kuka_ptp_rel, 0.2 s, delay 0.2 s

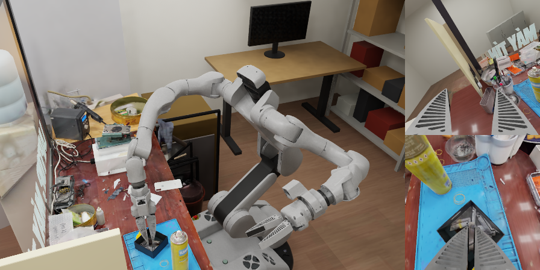R joints 48 -6 -121 -61 86 -41 31, 577 107 59, 6 39 -92, 95 -30 -7, 11. L joints 108 37 -88 -127 -39 23 -48, 401 555 410, 95 -11 -29, -25 -82 -52, 98. Base. Camera 914 1074 1275, -43 -70 -56, -85 53 0

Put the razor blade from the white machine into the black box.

R: PTP_REL {A1 -0.15, A2 0.23, A3 -0.05, A4 0.53, A5 -0.11, A6 0.06, A7 0.36}
R: GRIP(25.8)
L: GRIP(100.4)
